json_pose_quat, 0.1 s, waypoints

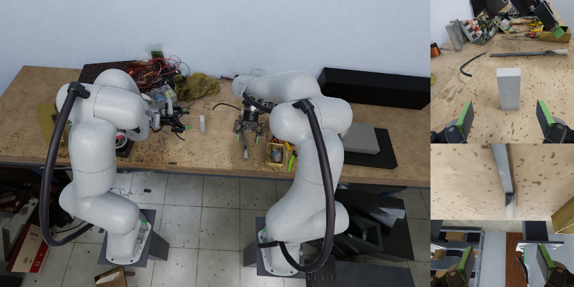R 418 -178 93, -66 5 -75, -2 -100 -6, 87. L 526 114 100, 23 -92 -33, -97 -22 -4, 87. Camera -175 -32 1109, 49 1 -87, 6 -100 2
{"right": {"position": [0.418, -0.178, 0.093], "rotation": [0.029, -0.934, -0.002, 0.356], "gripper": 0.087}, "left": {"position": [0.526, 0.114, 0.100], "rotation": [0.348, 0.630, -0.516, 0.464], "gripper": 0.087}}

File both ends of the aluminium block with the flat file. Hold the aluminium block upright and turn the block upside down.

{"right": {"position": [0.417, -0.183, 0.102], "rotation": [0.023, -0.933, -0.005, 0.358]}, "left": {"position": [0.515, 0.113, 0.110], "rotation": [0.367, 0.629, -0.521, 0.446]}}
